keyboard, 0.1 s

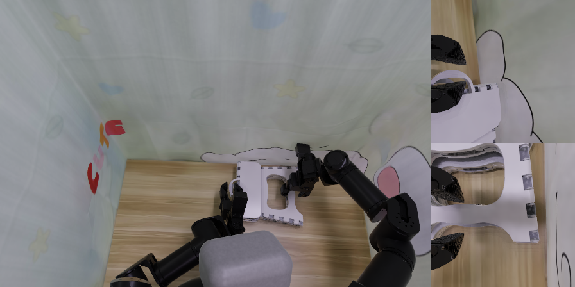R 301 1219 351, -2 100 -7, 100 2 -6, 51. L 50 1174 380, -1 50 87, 99 15 -8, 27. Camera 1276, -1 90 43, 100 1 0

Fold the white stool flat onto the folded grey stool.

-
